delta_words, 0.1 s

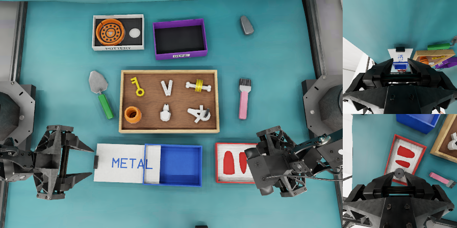R 225 627 -2, -27 96 -11, -30 3 95, 35. L -206 587 1, 50 87 -3, 4 1 100, 47. Camera 673, 0 98 20, 100 0 0

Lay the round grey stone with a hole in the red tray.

R right 6 down 12 away 1 tipaway 1 ccw 1 tipright 1 close 35 L right 0 tipaway 0 open 1
